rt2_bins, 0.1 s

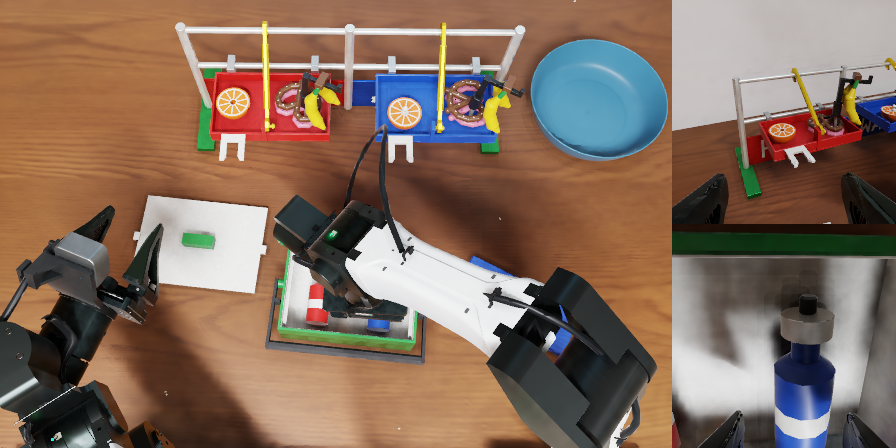R 219 -11 48, 0 -15 -99, -10 -98 15, 45. L 257 257 239, 93 -36 -4, -36 -93 0, 55. Camera 28 32 901, 33 1 -94, 1 -100 -1

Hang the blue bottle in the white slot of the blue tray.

0 128 127 126 128 128 127 132 128 128 128 128 128 128 103
